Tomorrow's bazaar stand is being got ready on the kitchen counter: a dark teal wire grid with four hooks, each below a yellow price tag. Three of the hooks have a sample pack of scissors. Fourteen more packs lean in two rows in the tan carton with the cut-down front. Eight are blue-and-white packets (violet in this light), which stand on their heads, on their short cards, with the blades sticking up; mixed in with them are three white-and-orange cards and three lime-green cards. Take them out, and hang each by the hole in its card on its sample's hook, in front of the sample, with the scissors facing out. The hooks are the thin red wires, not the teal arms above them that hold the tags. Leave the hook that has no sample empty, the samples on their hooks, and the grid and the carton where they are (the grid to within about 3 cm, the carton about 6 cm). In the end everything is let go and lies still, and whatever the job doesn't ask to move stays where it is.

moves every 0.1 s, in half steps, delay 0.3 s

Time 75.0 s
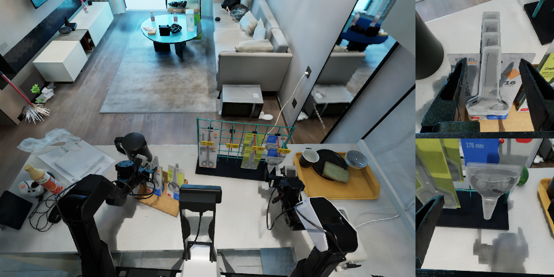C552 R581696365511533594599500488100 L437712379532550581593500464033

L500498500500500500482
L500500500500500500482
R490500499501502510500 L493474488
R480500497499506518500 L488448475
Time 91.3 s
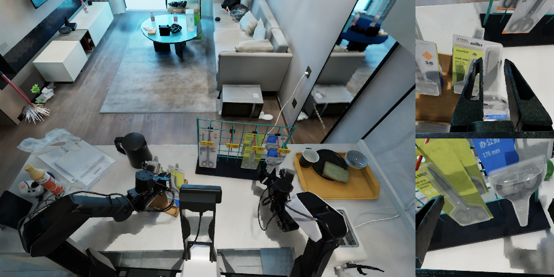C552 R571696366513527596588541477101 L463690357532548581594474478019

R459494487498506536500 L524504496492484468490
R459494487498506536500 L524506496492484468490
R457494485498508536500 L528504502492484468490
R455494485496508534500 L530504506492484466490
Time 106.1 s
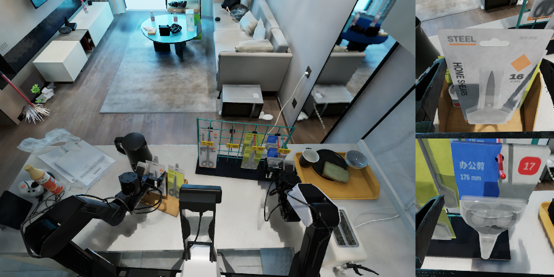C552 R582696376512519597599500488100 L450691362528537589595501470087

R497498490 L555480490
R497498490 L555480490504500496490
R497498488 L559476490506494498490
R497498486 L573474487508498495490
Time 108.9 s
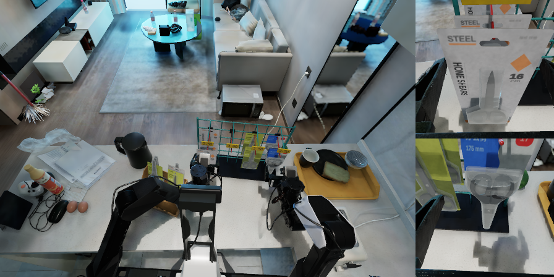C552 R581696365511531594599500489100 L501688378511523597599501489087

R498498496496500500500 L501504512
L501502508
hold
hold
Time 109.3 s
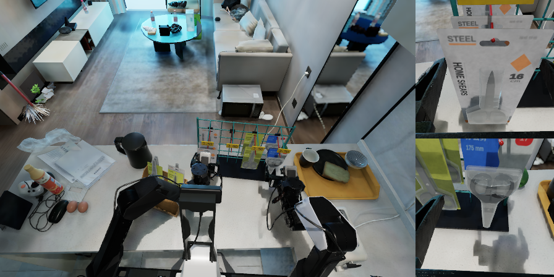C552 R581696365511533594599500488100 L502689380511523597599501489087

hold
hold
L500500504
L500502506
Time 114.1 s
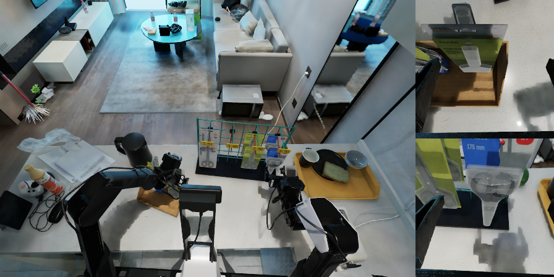C552 R580696364511534594599500489101 L468710364520582553593501463100

L489506511
L491508513
L493508513
L493506511
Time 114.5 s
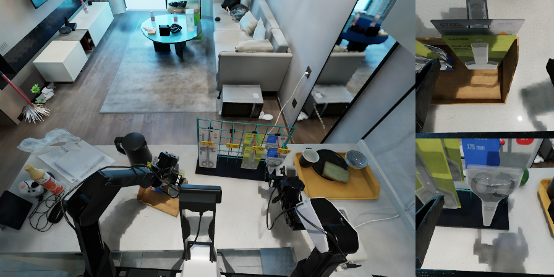C552 R580696364511534594599500489101 L465712365520583552593500463100

L495506508
L495506508
L496504506
L498502502
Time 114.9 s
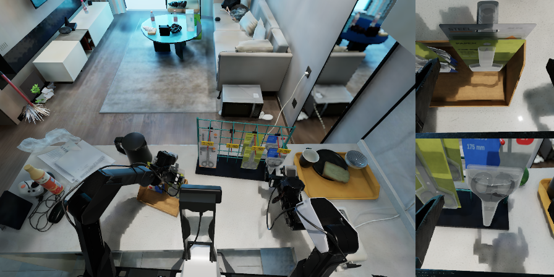C552 R580696364511534594599500489101 L464713367520583552593500463100

hold
hold
hold
L500504502
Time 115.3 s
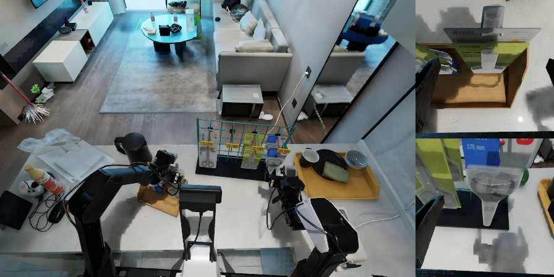C552 R580696364511534594599500489101 L463713368520583552593500463100

L500508504
L502512506
L502512506
L502512506
L502512506498500500500
L503512508
L503512508
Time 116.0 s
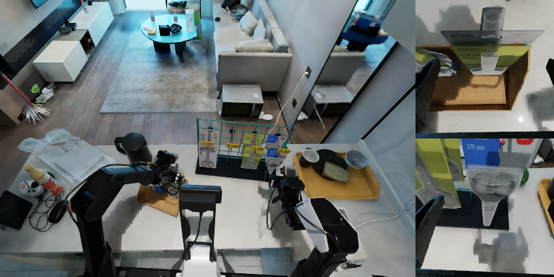C552 R580696364511534594599500489101 L464715369520583552593501463100

L503514508
L503512508
L503512508
L502510506498498500500
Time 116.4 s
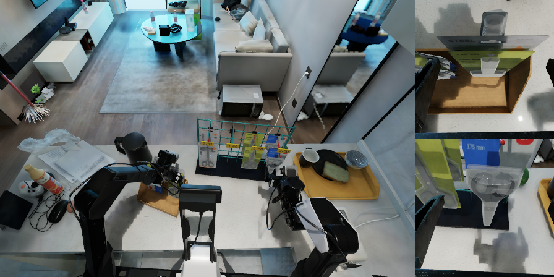C552 R580696364511534594599500489101 L464717370520584551593500463100

L500506504
hold
hold
hold
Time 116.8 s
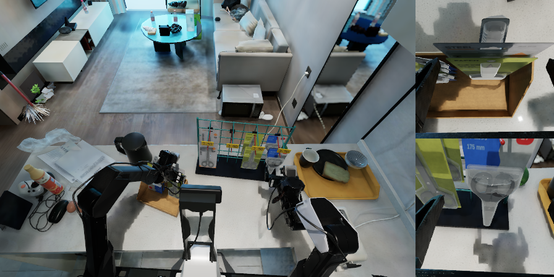C552 R580696364511534594599500489101 L465719372520584550593500463100

hold
L500500500500500498460
L500500500500500498460
L500500500500500500460
L500498500502500500460
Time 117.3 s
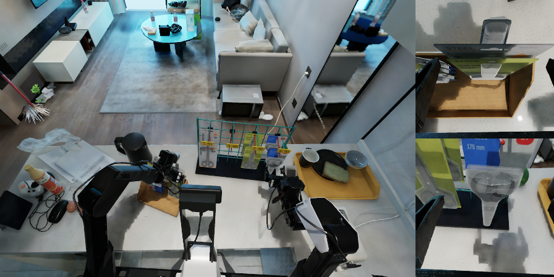C552 R580696364511534594599500489101 L465719372520584550593500463085

L500500500502500500460
L502500500500500500460
R488504497499494492500 L495476482
R476506494499490484500 L487456463
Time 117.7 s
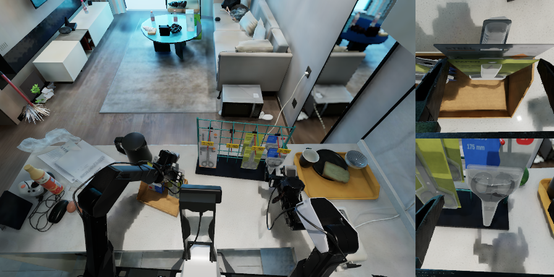C552 R580696364511534594599500489101 L465719372520584550593499464083

R465506492499486482500 L485436455
R461508491499486482500 L485428457
R463508490499486480500 L485430457
R476508494499490488500 L492456472
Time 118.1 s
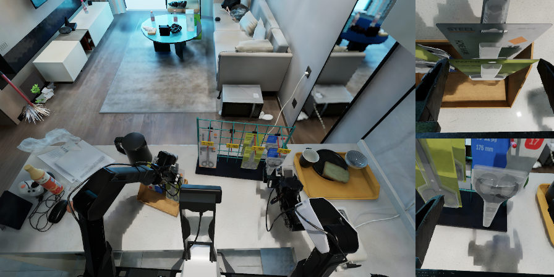C552 R577695364508532594599491494101 L462714366519585549593500464083

R474506494499490488500 L498454476499496492490
R463506492499486480500 L500444470497490484490
R463506492499486482500 L502440472499494484490
R457506491501484480500 L515452489501488478490
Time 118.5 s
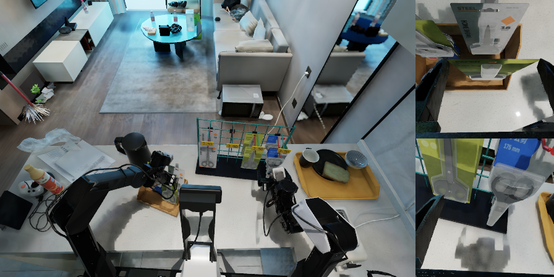C552 R571696363505532595598479502101 L460705360520585549594498466083

R449506489500480472500 L526472498494482472490
R443508490498478470500 L530482504492482470490
R443504490500478472500 L531484508492480468490
R441504490500478472500 L531490508492480468490
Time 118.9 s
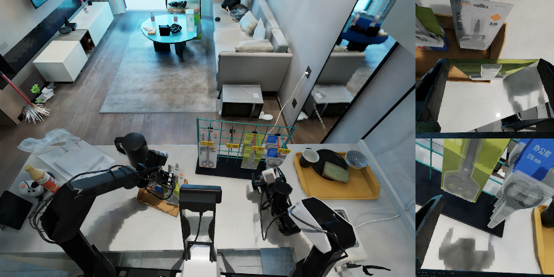C552 R563696361500531595592462513101 L462696356528583549595482476083

R439506490500478472500 L530492506490480471490
R437506490500478472500 L532496506490480471490
R435508488498478470500 L537502508492480470490
R433506486498478470500 L539508507492480470490
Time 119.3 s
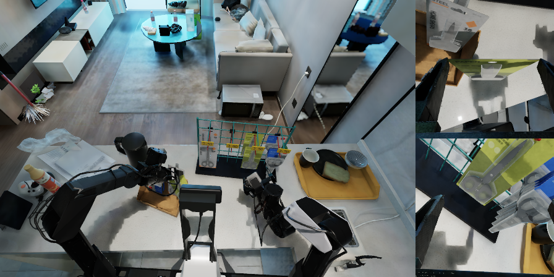C552 R552697359492532595578443525101 L468693358539578549591459493083

R431504487500478472500 L540512505490482471490
R433506488500480474500 L540514505490482471490
R435508488498480474500 L541514507492480470490
R439506490498482476500 L540516505492480470490
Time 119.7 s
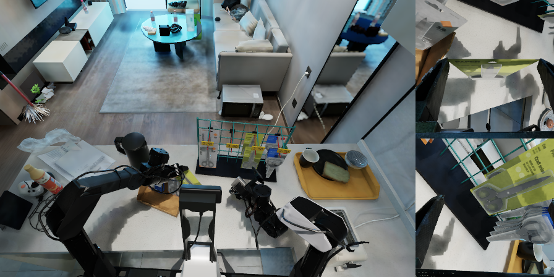C552 R540697357486534593559428536101 L476694360548572551579440510083

R445504490501482478500 L542516505492482470490
R451504491499484480500 L542516505492482470490
R457506491499486482500 L541516507492480470490
R462502495501488484500 L540516505490480471490
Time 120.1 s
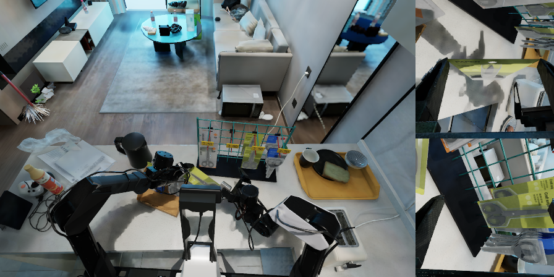C552 R528698355481537591541419542101 L483696362554564555561425526083

R468504494499490486500 L542516505490480471490
R472504494499492488500 L542514505492482472490
R476504496499494490500 L542514505494484474490
R482504497499494492500 L538510503495488480490
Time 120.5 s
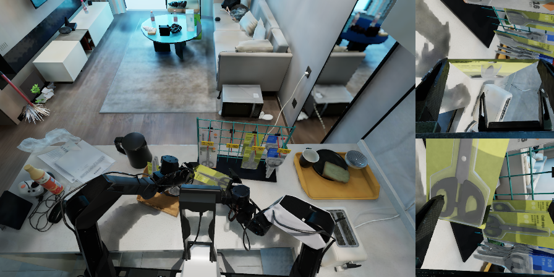C552 R521698354478540589527415545101 L491698364559555559538416540083

R486504497500496494500 L536508502497492486490
R491508511 L530504500499496492490
R492514523 L528500498
R492520531 L522498499
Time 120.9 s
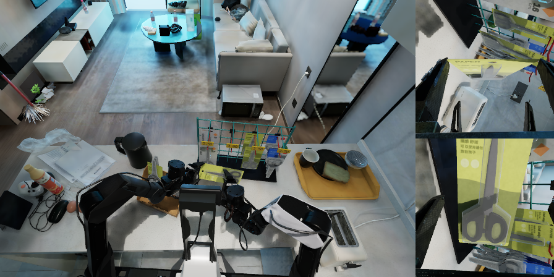C552 R518698353477541588521414546101 L498701365560549563521414547083

R494522532 L516498499
R496518524 L510498499
R497514520 L506496500
R497512520 L504494500
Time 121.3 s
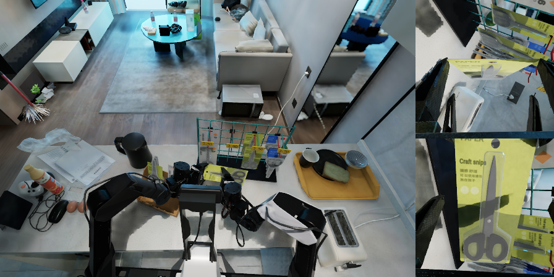C552 R516701358477541588521414546101 L502702364561548563520414547083

R497512520 L502494500
R499510512 L502496500
R499508510 L502496500
R497508512
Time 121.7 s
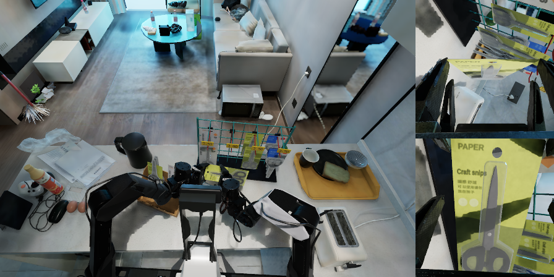C552 R515702361477541588521414546101 L502702364561548563520414547083

R497510514
R499512512
R499510512
R501508508
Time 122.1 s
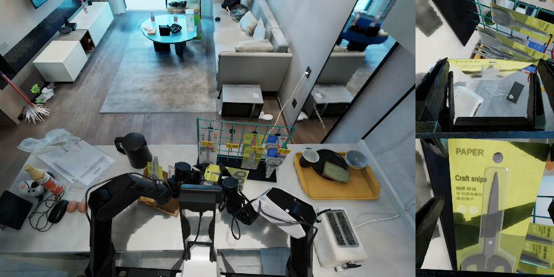C552 R514703363477541588521414546101 L503702364561548563520414546083

R500506504
R500506502
R500504502
R500504502
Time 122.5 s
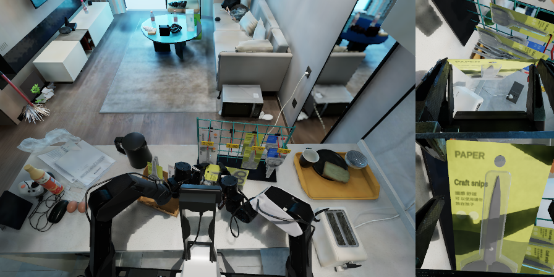C552 R514704365477541588521414546101 L503702364561548563520414546083

R500504502
R502504500
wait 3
R500500500500500500460
R500500500500500500460
R500500500500500500460
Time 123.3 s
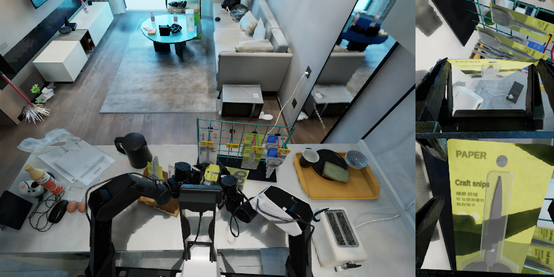C552 R514704365477541588520414546101 L503702364561548563520414546083

R500500500500500500460
R500500500500500500460
R500500500500500500460
hold
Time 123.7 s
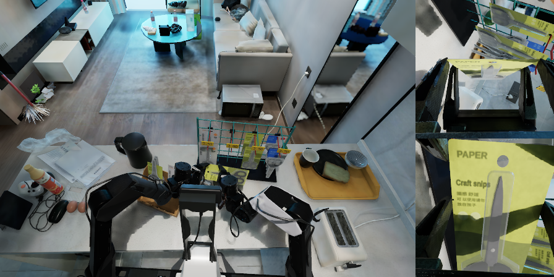C552 R514704365477542588520414546082 L503702364561548563520414546083

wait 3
L498498498500500500519
L498498496500500500519
R518500499500502504490 L475492490500500504515
R536500498501504508490 L453486485502502506500
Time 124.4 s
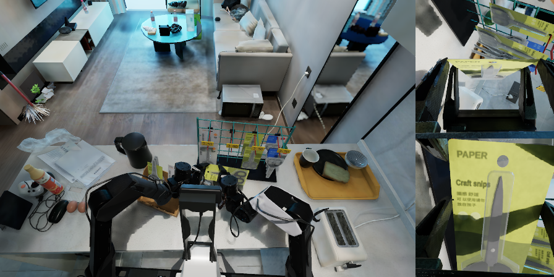C552 R514704365477542588520414546082 L503702364561548563520414546085

R544496499501512518490 L435484488511506515500
R542488501504518528490 L430492497516508525500
R534486500504518530490 L438502500516510529500
R528488500504518528490 L446506506518512529500
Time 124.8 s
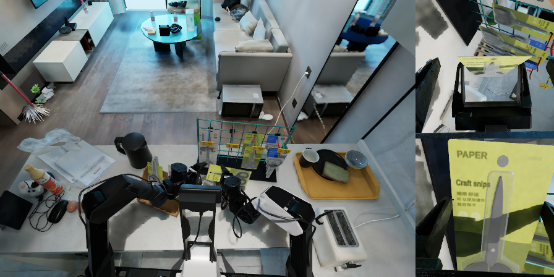C552 R519705365478540589527415546082 L496700362560549563526413542100

R524488500504518528490 L450508507518512529500
R526490500504518530490 L452508507516510529500
R526490500504518528490 L452506507516510527500
R526490500502518528490 L452504507518510529500
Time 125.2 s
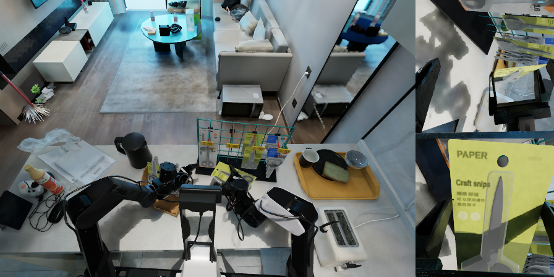C552 R524703365481534592550423539082 L485701363555553565548417527100

R524490500502518530490 L450506507518510529500
R526490500504520528490 L452504507518510527500
R526486500504518528490 L449504509518510529500
R526486500504518530490 L451504509518510529500
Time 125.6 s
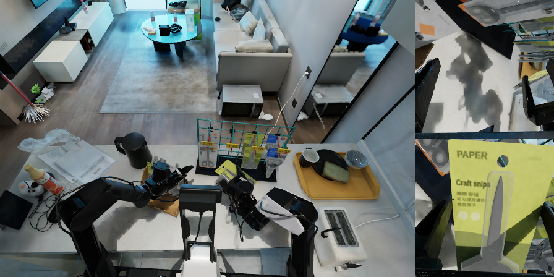C552 R529701365486529595570435530082 L477702364550555567567426511100

R530486502504520530490 L449504509518510527500
R528486500504518530490 L446506508518510527500
R530484500504518530490 L443506510518510529500
R532482500504518530490 L443506510518510529500
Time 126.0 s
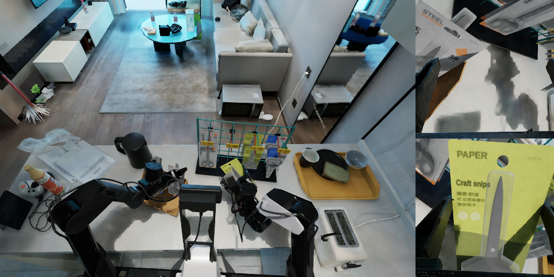C552 R534699365493524597585451519082 L468703365544555571581442495100

R532482502504518530490 L443506510518510529500
R532482500504518528490 L442508508518510529500
R532482500504520528490 L442508508518508527500
R530482500504520530490 L440508508518508527500
